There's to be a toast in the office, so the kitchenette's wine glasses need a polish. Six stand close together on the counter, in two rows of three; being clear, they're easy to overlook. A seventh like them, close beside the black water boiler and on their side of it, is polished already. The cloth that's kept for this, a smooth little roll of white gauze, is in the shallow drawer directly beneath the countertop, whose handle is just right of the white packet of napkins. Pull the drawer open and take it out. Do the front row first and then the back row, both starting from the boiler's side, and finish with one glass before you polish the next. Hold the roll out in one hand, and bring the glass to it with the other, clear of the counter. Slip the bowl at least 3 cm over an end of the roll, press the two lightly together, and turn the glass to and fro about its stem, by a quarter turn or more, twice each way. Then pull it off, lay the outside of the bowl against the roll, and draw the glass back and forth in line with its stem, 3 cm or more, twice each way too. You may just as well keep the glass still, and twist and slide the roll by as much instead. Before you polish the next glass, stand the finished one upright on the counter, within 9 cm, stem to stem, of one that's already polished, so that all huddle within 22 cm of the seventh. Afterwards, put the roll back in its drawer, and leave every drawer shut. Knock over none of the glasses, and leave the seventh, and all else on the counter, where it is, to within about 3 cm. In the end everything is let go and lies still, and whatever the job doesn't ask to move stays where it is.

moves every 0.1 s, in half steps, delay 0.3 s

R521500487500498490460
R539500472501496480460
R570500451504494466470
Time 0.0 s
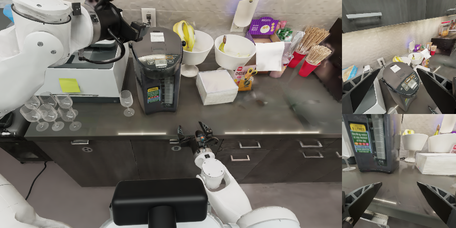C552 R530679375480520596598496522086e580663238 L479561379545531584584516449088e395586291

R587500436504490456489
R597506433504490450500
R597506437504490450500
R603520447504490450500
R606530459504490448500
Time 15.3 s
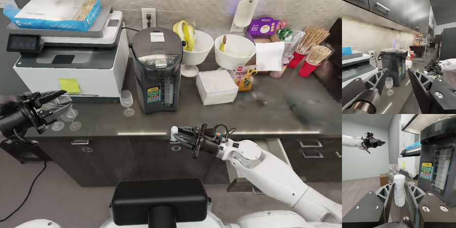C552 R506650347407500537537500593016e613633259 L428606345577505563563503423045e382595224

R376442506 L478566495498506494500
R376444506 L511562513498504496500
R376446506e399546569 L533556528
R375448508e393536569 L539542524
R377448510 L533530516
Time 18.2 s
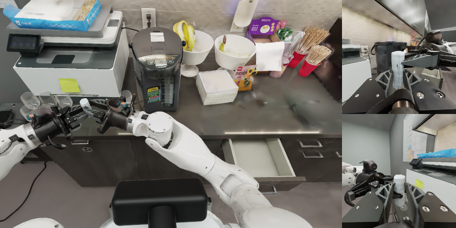C552 R433621353407499536536500593016e560654295 L438627354581500559559500419017e378599241

hold
R500500498500500500535
R500500498500500500535
R506500498500500500527
R510500496500500500508
R541504484486502505500
R569508473473504511500
R549514484455506518500 L496500502504500508490
R514516497443506523500 L494500502507500516490
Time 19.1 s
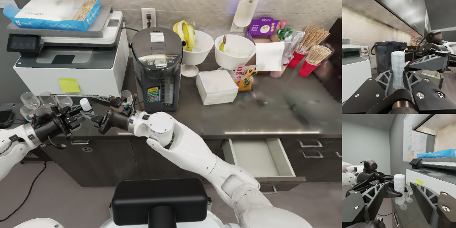C552 R435621352407499536536502593049e561655293 L438627354581500559559500419017e378599241

R498514502451504520500 L486496507516500533490
R498512506463506514500 L482496509524498549490
R500506504482504507500 L477490511527498555490
L478490509527500557490
L477490511529498557490
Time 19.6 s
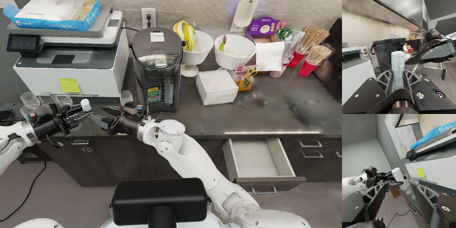C552 R442624349408500540536543583049e560663282 L436628355580511559557517419017e378598240

L479490511529498557490
L480490509527500557490
L480490509527500557490
L480490509529500557490
L482492509527500557490
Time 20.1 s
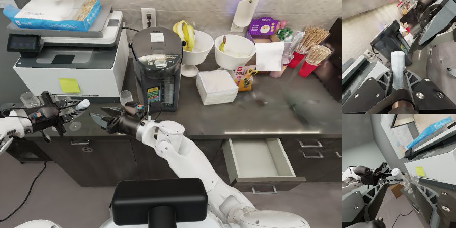C552 R442625349409500541536548580049e557664279 L430628358567536565535563430017e379598236

L482492509525500555490
L484492507526500553490
L488494503518500537490
L494498502511500523490
L496502500505500512490
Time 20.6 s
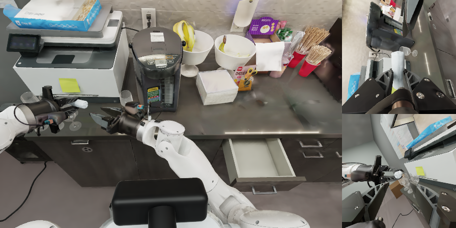C552 R442625350409500541536548580049e557664279 L424626361543548576494586450017e379597233

L500504498
L498504498
hold
hold
hold
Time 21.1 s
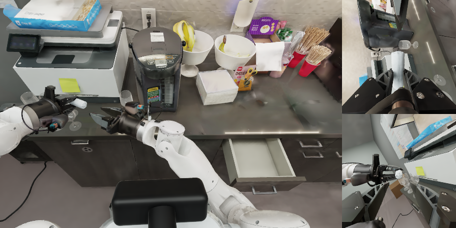C552 R442625350409500541536548580049e558664280 L423625361536548580480588456017e379597232

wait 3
Re521488517
Re542476536
Re550468544
Re550462546
Re554454549
R504504504e556448553
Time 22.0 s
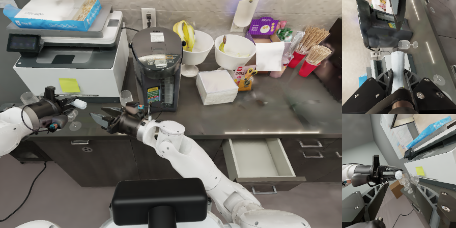C552 R442625350409500541536548580049e561662282 L423626361536548580480588456017e379597232

R504506506e556440553
R506506506e553434555
R506508508e552430552
R508508508e548426550
R508508508e544420550
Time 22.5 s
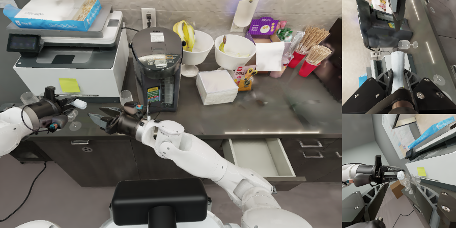C552 R441624348408499540535547581049e571653293 L423626361536548580480588456017e379597232

R510508510e540416548
R510506510e534414546
R509506512e524430535
R510506510
R510506510
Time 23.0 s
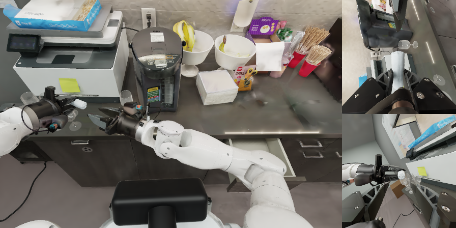C552 R441624348408500539534547581049e578640302 L423626361536548580480588456017e379597232

R508502508
R504500504
hold
hold
hold
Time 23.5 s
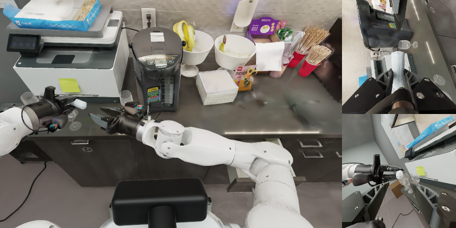C552 R442625349408500540536547581049e581633306 L423626361536548580480588456017e379597232

R492500506
R482500509
R467500516 L500500500498500500490
R457500520
R453500522
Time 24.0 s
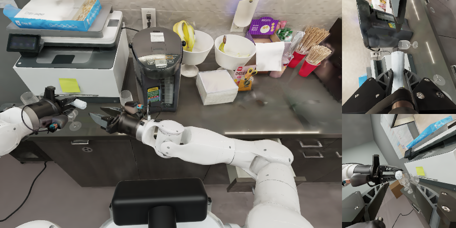C552 R441625350409500541536548580049e580632307 L423626361536548580480588456017e379597232

R455502524500500502500
R465502520
R473502515
R486500507
R496500502
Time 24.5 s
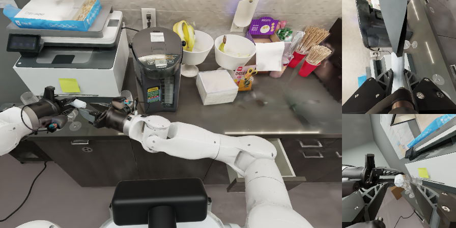C552 R431625355409500541535548580049e570633311 L423626361536549580480587456017e379597232

hold
hold
hold
R496498502500500500460
R494494502500500500460
R494496502498500500464
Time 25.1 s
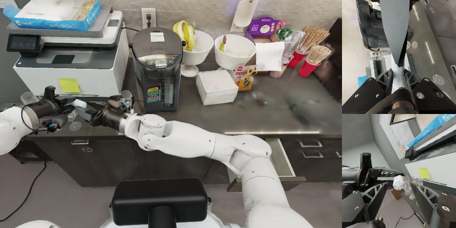C552 R428625356409499541535548580049e567633311 L423626361536549580480587455017e379597232

R498498502498500500482
R500498502500500500487
R500498502500500500487
R500498502500500500487
hold
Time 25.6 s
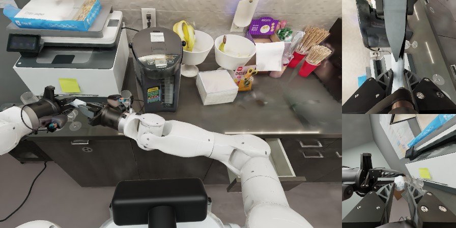C552 R427625356409500540535549580014e566632312 L423626361536549580480587455017e379597232

L502502498498500502526
L502502498498500502526
L500498498500500500520
L494496496
L459496468505492484500
L427496442509486470500
L422532448500472456500
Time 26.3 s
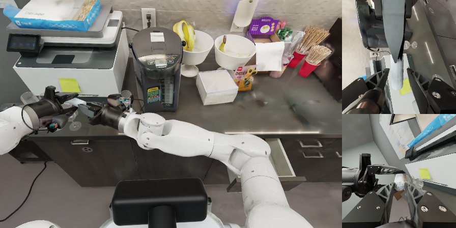C552 R427624356409500541535549580014e566632312 L423626361536549579480587455042e380597230

L448560465493466446500
L469576477487466443500
L475576481487466443500
R500500500502500498490 L477578487487466443500
R502500498506500494490 L476580491485466443500
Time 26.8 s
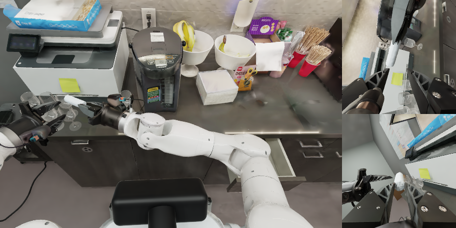C552 R427624356409500541535549580014e566632312 L411629352535533588521588459042e384595217

R502500498510500490490 L476582501483468443500
R502500498513500489490 L476586509483468443500
R504500500515500487490 L475588521485470443500
R504500500515500487490 L477590531485470443500
R502500500510500490490 L474590541483470445500
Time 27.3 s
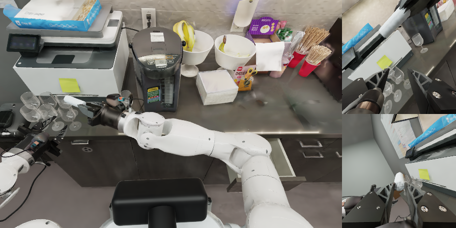C552 R427624356409502540537543582014e566630313 L404647352522527594575557466042e383596219

R502500498508500492490 L478590545483472445500
R502500500504500494490 L484568537486480459500
L491548526489490475500
L497520514497496488500
L500508504
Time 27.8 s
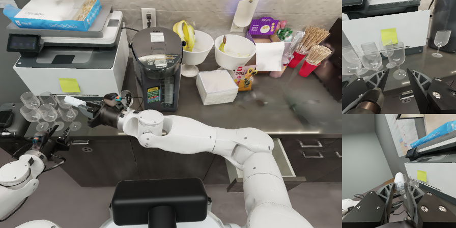C552 R428624356409506541540532586014e567627314 L396668360509532594599508488042e379600235

hold
hold
hold
hold
hold
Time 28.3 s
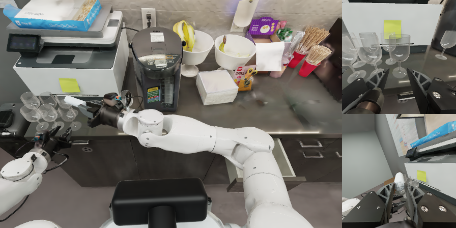C552 R428624356409506541541531586014e567626314 L395672363509534594600499491042e378601242

hold
L503510516
L506516534
L512526553
L513530565
L513528555
L512520541
L505512520
L504506508
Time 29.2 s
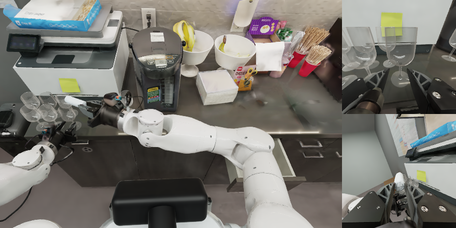C552 R428624356409506541541531586014e567626314 L396677373508534594600499492042e378603253

hold
hold
hold
hold
L500500500500500500460
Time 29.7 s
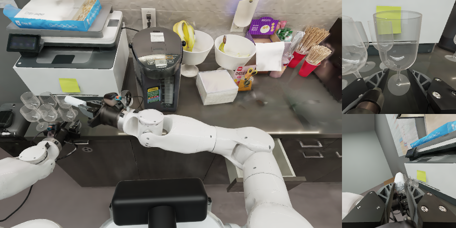C552 R428624356409506541541531586014e567626314 L397679377509534594600499491042e379604259

L500498500500500500460
L500498500500500500473
L500500498500500500492
L500500500500500500494
L500500500500500500494
L500500500500500500494
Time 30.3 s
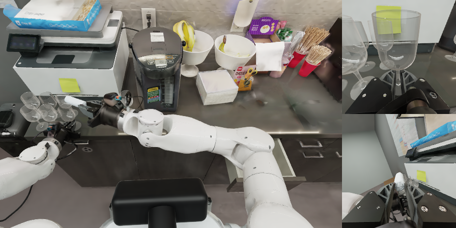C552 R428624356409506541541531586014e567626314 L397679377509534594600499491007e379604259

L500482500
L500464500500500502494
L500412502504502510494
L498374504505506516494
L492352506509508526494
L486356505508510536494
L484386503510516549494
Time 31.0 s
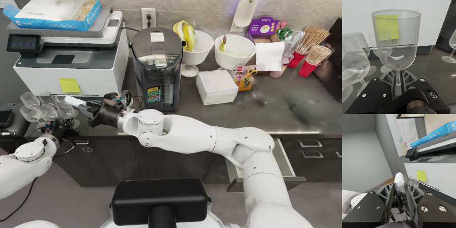C552 R428624356409506541541531586014e567626314 L398670376509536593599505489007e378602253

L478412503511522561494
L476442501509522564494
L476450501509520564494
L478460499507520564494
L478464499507522564494
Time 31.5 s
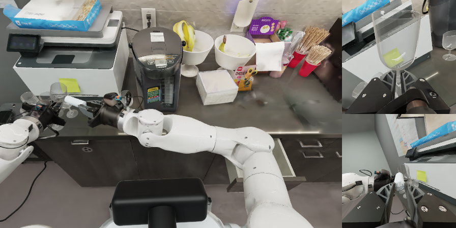C552 R428624356409506541541531586014e567626314 L396645377509535593588542476007e378601241

L476466501507522564494
L472468501509520566494
L478466497509520564494
L484468495505520562494
L498468494504514542494
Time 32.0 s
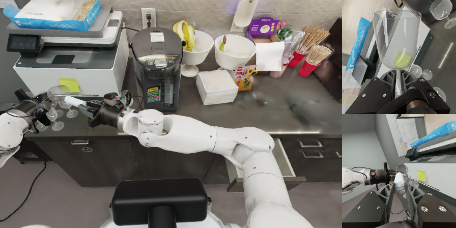C552 R428624356409506541541531586014e567626314 L390635377507533594535588467007e378600238

L510468490503508524494
L512482493502504510494
L504488498
L500494500
L500494500
